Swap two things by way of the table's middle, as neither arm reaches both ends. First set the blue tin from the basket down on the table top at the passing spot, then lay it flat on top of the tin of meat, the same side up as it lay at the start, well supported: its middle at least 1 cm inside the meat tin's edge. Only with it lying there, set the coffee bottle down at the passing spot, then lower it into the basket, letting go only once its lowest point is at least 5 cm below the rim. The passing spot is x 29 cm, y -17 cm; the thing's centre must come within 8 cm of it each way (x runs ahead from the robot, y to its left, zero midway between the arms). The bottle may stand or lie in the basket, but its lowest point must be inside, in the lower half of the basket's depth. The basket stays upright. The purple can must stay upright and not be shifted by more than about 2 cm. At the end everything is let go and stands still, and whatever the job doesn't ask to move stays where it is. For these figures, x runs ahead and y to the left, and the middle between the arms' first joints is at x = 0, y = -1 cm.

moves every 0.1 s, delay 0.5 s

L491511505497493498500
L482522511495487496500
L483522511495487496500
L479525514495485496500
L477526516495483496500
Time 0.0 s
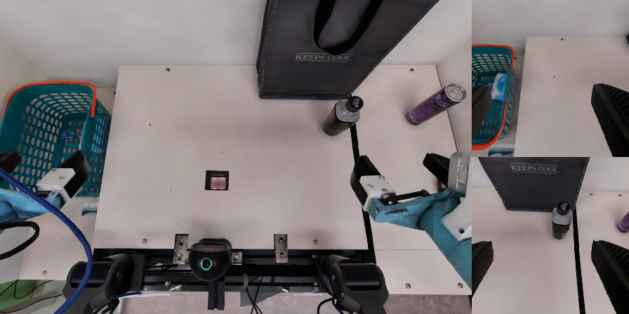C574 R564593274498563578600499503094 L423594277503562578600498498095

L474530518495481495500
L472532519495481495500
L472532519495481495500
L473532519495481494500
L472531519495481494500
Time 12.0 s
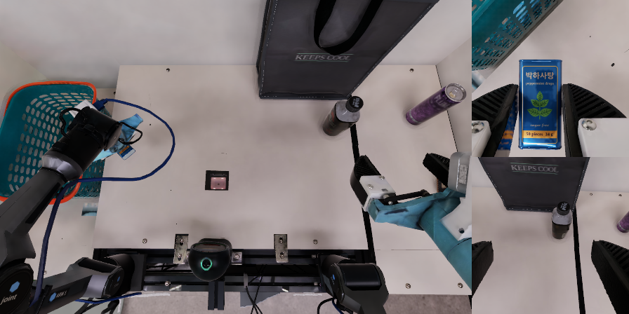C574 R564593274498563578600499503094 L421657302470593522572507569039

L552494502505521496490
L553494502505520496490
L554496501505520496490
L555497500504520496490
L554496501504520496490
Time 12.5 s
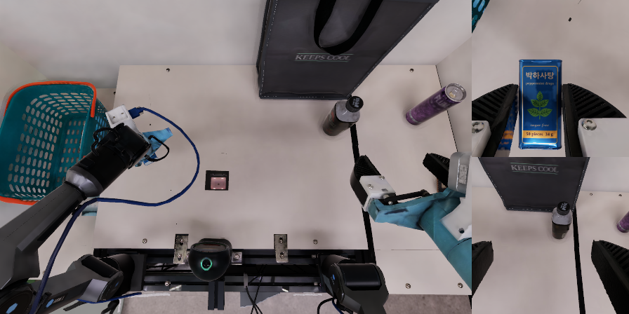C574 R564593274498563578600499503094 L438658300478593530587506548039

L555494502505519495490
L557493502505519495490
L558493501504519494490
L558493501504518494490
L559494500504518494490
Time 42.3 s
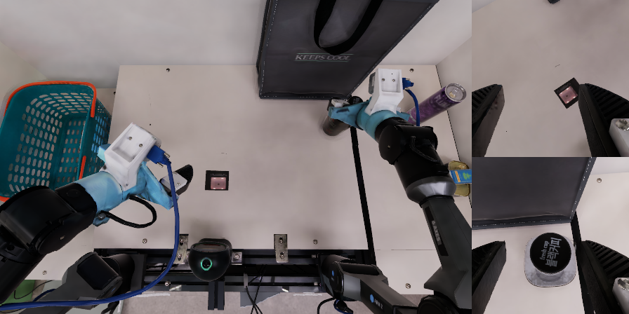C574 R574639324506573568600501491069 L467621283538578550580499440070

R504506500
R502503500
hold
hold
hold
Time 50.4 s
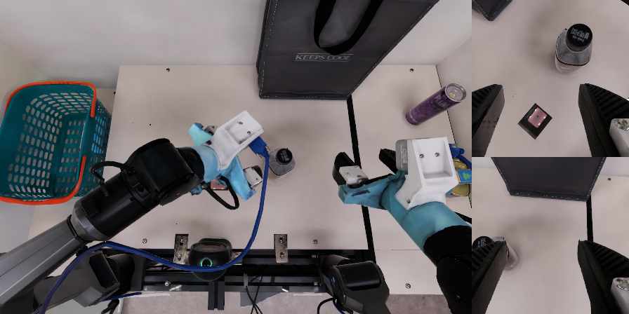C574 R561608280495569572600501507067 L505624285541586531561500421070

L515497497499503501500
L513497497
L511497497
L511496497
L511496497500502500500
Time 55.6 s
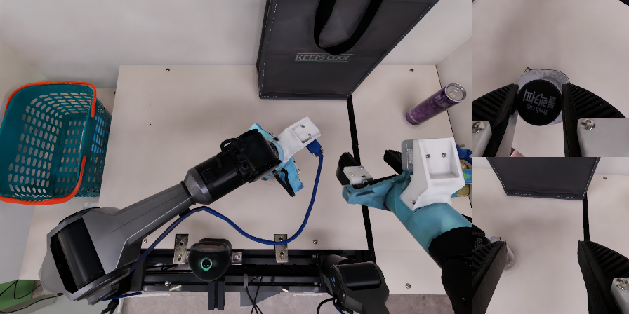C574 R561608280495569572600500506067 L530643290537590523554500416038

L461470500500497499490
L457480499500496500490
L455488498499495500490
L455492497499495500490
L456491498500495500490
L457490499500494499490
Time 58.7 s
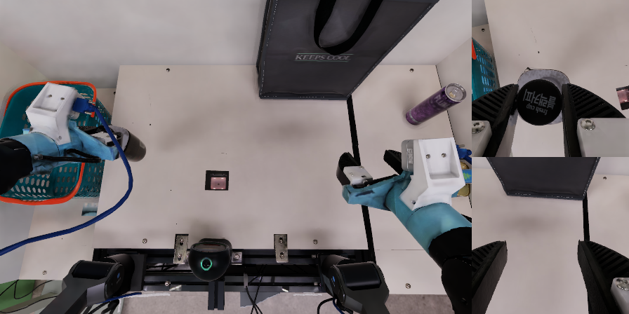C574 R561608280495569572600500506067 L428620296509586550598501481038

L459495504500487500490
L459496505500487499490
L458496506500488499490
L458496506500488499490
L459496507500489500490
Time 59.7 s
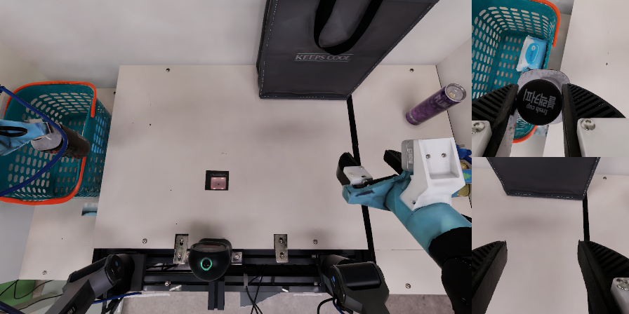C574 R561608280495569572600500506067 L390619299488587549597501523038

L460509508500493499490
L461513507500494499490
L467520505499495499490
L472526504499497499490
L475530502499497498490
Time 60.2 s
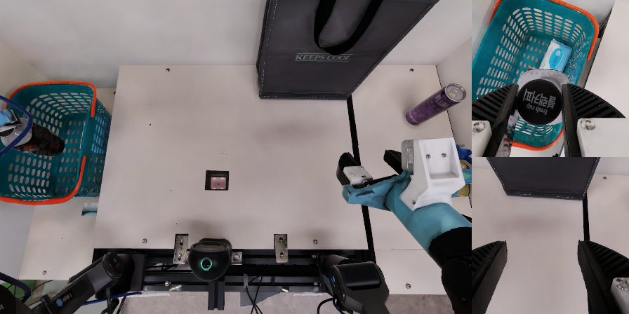C574 R561608280495569572600500506067 L372619301481587545593501537038

L481536500
L487540498
L489541498500499499490
L490541498
L490540498501499500490
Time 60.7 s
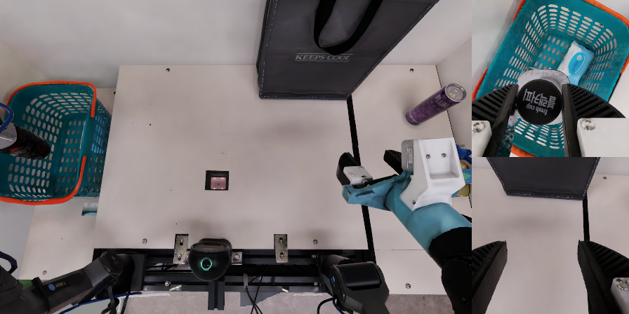C574 R561608280495569572600500506067 L358629301480589541590500544038

L490540497
L491541498502499500490
L492542499
L493540499501499501490
L495527500
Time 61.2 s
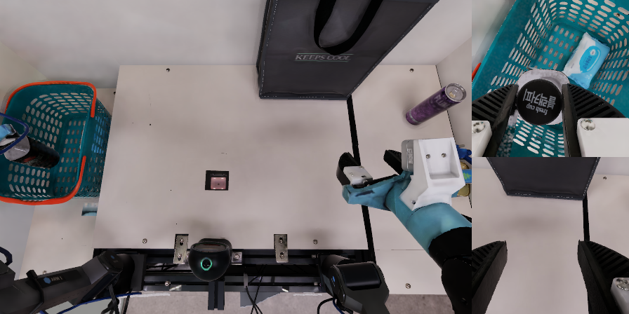C574 R561608280495569572600500506067 L354645300481590539589499546038

L497522501
L498519502
L499520502
L500519501
L500516500
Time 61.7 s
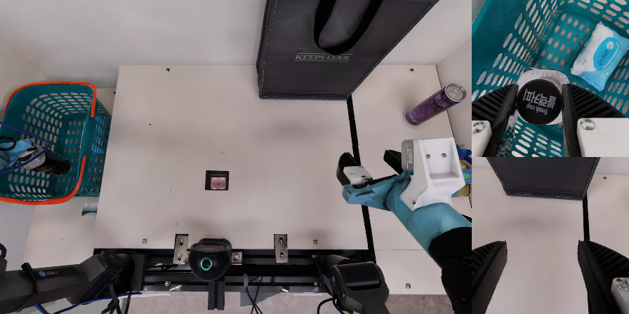C574 R561608280495569572600500506067 L351664297480590539588499547038

L500512501
L500510501
L500509501
L501508500
L501507500
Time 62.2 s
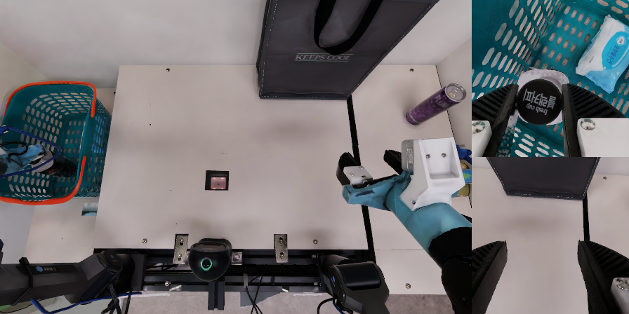C574 R561608280495569572600500506067 L350672298480590539588499547038

L501507500
L501505500
L501503500
hold
hold
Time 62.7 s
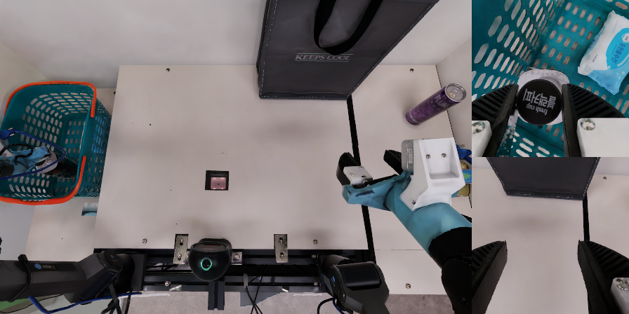C574 R561608280495569572600500506067 L350675298480590539588500547038

hold
L501500500501499499525
L501500500501499499525
L500500500500499500522
L500500500500500500505
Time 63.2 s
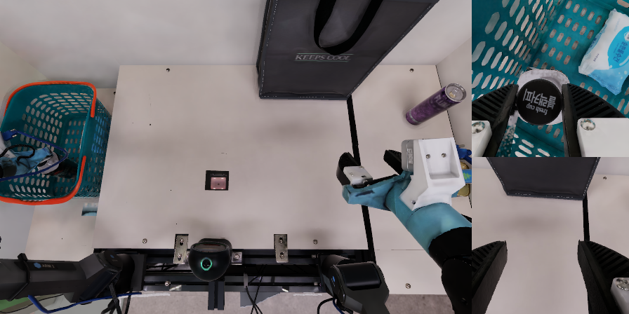C574 R561608280495569572600500506067 L350677298479590540588499547038

hold
hold
hold
L501495500
L501490500
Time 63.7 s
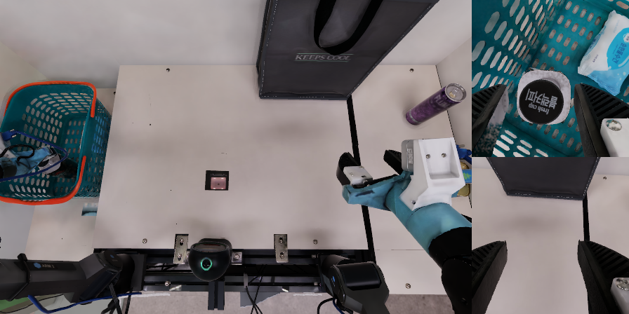C574 R561608280495569572600500506067 L350677298480589540588498548062

L501480500
L500471501
L499451501
L499436501
L500427500
L500425499
L501450498
L502474497
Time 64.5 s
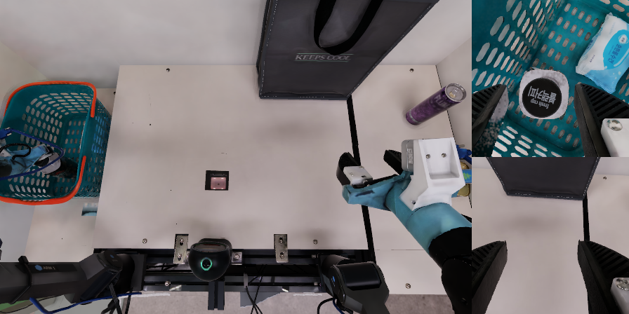C574 R561608280495569572600500506067 L350672297480590540588498548062

L502492497
L501497498
L500496499
L499496499
L499496500
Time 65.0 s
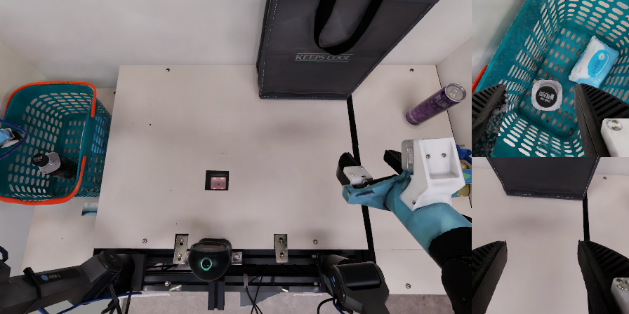C574 R561608280495569572600500506067 L349647299480589541588498547062

L499497500
L500498500
hold
hold
hold
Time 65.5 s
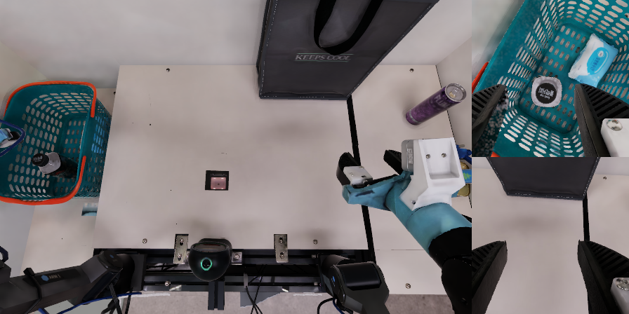C574 R561608280495569572600500506067 L350647298480590540588498547062

hold
hold
hold
hold
hold
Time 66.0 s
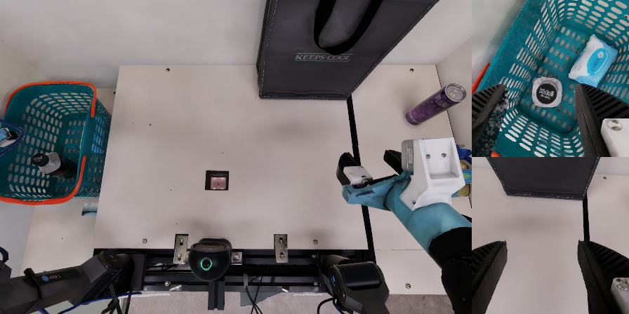C574 R561608280495569572600500506067 L350646298480589540588499548062

hold
hold
hold
hold
hold
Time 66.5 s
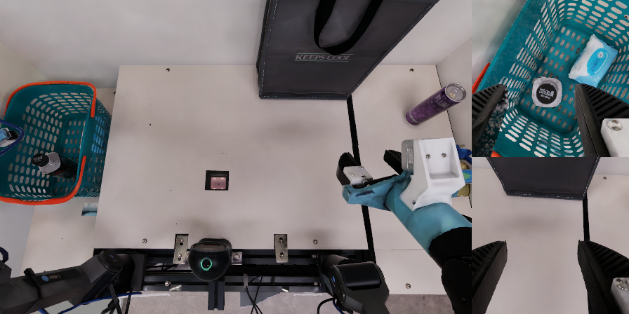C574 R561608280495569572600500506067 L350646298480589540588499548062

hold
hold
hold
hold
hold
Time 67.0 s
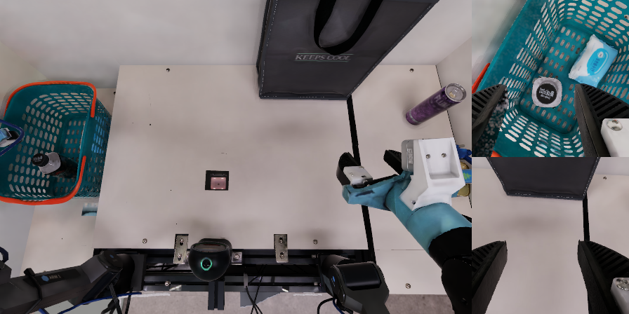C574 R561608280495569572600500506067 L350646298480589540588499547062

done
